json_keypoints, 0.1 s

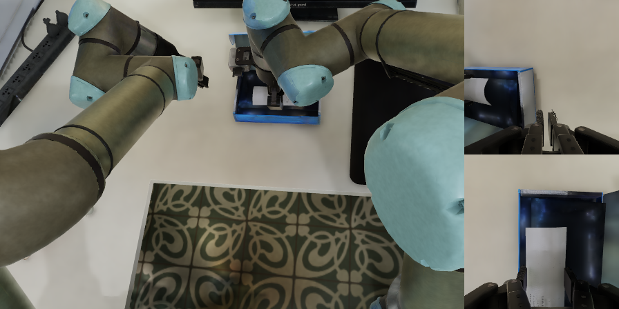R 500 -103 77, 8 -3 -100, 92 -39 9, 46. L 586 54 99, -6 -48 -88, 41 79 -46, 8. Camera 12 12 902, 42 3 -91, -27 -95 -16
{"right": {"points": [490.1, -99.5, 197.0, 469.5, -90.7, 74.6, 529.7, -116.1, 80.3]}, "left": {"points": [594.1, 111.2, 204.4, 592.2, 65.3, 92.6, 580.7, 43.1, 105.5]}}

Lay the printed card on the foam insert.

{"right": {"points": [496.7, -100.4, 192.2, 476.4, -91.6, 69.8, 536.6, -117.2, 75.6]}}
